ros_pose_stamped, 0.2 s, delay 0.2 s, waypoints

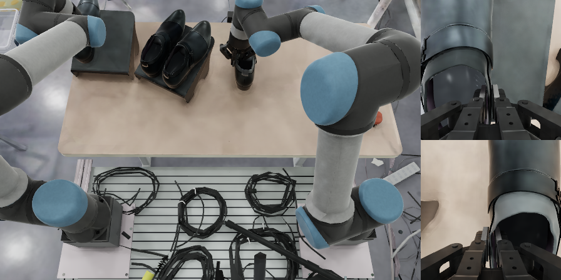R 534 -68 104, 0 7 -100, -2 -100 -7, 6. L 587 437 184, 25 -14 -96, -7 -99 13, 5. Camera -208 29 1064, 41 -1 -91, -1 -100 0
right_pose: {position: {x: 0.5342, y: -0.0678, z: 0.1036}, orientation: {x: -0.999, y: 0.009, z: -0.002, w: 0.033}}
right_gripper: {position: 0.0056}
left_pose: {position: {x: 0.5867, y: 0.4374, z: 0.1837}, orientation: {x: 0.989, y: -0.026, z: 0.128, w: 0.068}}
left_gripper: {position: 0.0054}

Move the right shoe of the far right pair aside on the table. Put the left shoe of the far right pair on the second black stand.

right_pose: {position: {x: 0.5342, y: -0.0678, z: 0.0993}, orientation: {x: -0.999, y: 0.010, z: -0.003, w: 0.033}}
right_gripper: {position: 0.0002}
left_pose: {position: {x: 0.5863, y: 0.4383, z: 0.1785}, orientation: {x: 0.989, y: -0.026, z: 0.127, w: 0.068}}
left_gripper: {position: 0.0000}
